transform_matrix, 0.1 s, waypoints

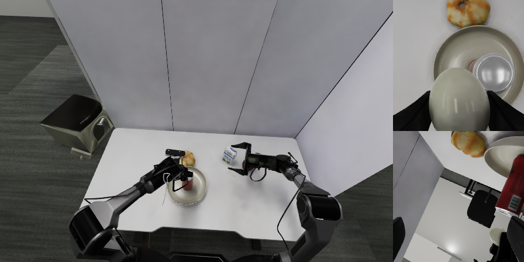R 402 -122 198, 30 87 -39, -90 12 -42, 97. L 294 130 207, 37 1 -93, -3 -100 -2, 46. Camera -61 41 955, 63 2 -78, 6 -100 3
right matrix: 0.316 -0.899 0.303 0.402 -0.479 0.124 0.869 -0.122 -0.819 -0.419 -0.392 0.198; gripper: 0.097
left matrix: 0.930 -0.027 0.367 0.294 -0.031 -0.999 0.005 0.130 0.367 -0.016 -0.930 0.207; gripper: 0.046

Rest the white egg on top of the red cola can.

right matrix: 0.316 -0.898 0.306 0.402 -0.480 0.127 0.868 -0.122 -0.818 -0.421 -0.391 0.198; gripper: 0.098
left matrix: 0.930 -0.023 0.367 0.307 -0.027 -1.000 0.006 0.102 0.367 -0.015 -0.930 0.197; gripper: 0.041
